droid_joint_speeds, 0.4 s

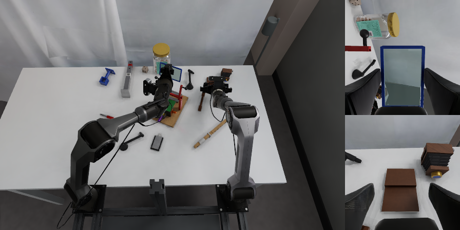R joints -12 132 -74 16 -23 -12, 579 -280 43, 87 -4 -49, -4 -100 -1, 83. L joints -40 118 -87 -80 -37 -21, 484 -30 237, 96 -16 -25, 24 -8 97, 69. Camera -142 -38 951, 50 -1 -87, -1 -100 1

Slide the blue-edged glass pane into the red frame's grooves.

[0.00, 0.00, 0.00, 0.00, 0.00, 0.00, 0.15, 0.00, 0.03, 0.05, 0.11, -0.02, -0.14, 0.72]
